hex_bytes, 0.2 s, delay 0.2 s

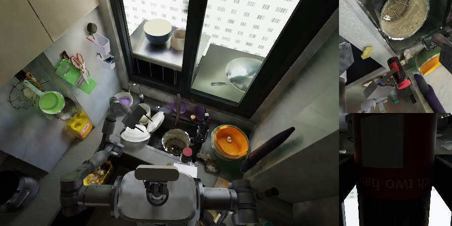R 152 1295 444, 16 28 95, -98 -1 17, 67. L -146 1170 633, 60 79 -13, 62 -36 70, 94. Camera 1638, 2 84 54, 100 -2 0

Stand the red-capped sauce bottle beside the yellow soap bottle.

7B7A7793265A8137806AA6CB7DA8F69318196F601D
